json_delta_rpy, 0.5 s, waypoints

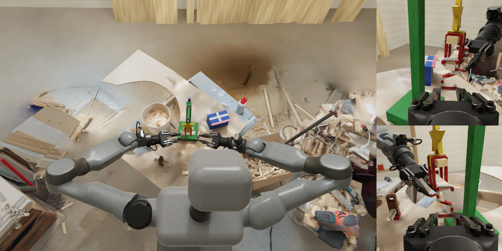R 424 -24 135, 33 88 -35, 94 -35 0, 30. L 431 87 132, 26 -91 -32, -96 -29 4, 30. Camera -119 35 1295, 47 0 -88, 0 -100 -1

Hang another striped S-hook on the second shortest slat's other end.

{"right": {"position": {"x": 0.2, "y": -0.5, "z": -0.6}, "rotation": {"roll": -0.1, "pitch": 0.0, "yaw": -0.1}, "grip": 0.00}, "left": {"position": {"x": 4.4, "y": -5.7, "z": -1.4}, "rotation": {"roll": 0.0, "pitch": -0.7, "yaw": -9.2}, "grip": 0.00}}
